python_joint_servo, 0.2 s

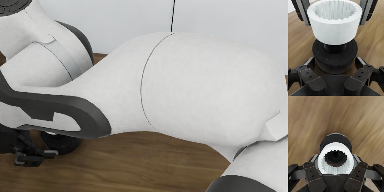R joints 31 34 23 -89 -15 120 73, 451 278 106, 0 0 -100, -87 -50 0, 65. L joints 16 9 10 -147 -77 125 106, 435 306 24, 40 -68 -62, -86 -51 0, 82. Camera 53 23 793, 57 7 -82, 13 -99 0
right.servo_j([0.535, 0.589, 0.402, -1.560, -0.255, 2.095, 1.271])
right.gripper.move(0.065)
left.servo_j([0.286, 0.165, 0.182, -2.569, -1.338, 2.174, 1.857])
left.gripper.move(0.082)

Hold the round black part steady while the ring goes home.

right.servo_j([0.532, 0.589, 0.402, -1.567, -0.256, 2.101, 1.270])
right.gripper.move(0.040)
left.servo_j([0.287, 0.171, 0.183, -2.566, -1.338, 2.169, 1.859])
left.gripper.move(0.079)
